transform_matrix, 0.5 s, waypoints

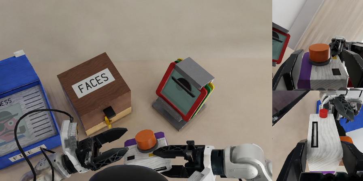R 184 -46 175, 6 90 -42, 49 34 80, 44. L 220 36 188, 34 -87 36, -85 -12 52, 57. Camera -3 -3 859, 45 3 -89, 7 -100 1
right matrix: -0.868 0.494 0.058 0.184 0.256 0.343 0.904 -0.046 0.427 0.799 -0.424 0.175; gripper: 0.044
left matrix: 0.406 -0.848 0.339 0.220 0.482 -0.116 -0.868 0.036 0.776 0.516 0.362 0.188; gripper: 0.057

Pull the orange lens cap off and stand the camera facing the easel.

right matrix: -0.882 0.466 0.072 0.184 0.252 0.336 0.908 -0.045 0.399 0.819 -0.414 0.182; gripper: 0.000
left matrix: 0.412 -0.846 0.339 0.218 0.489 -0.109 -0.866 0.034 0.769 0.522 0.369 0.188; gripper: 0.056
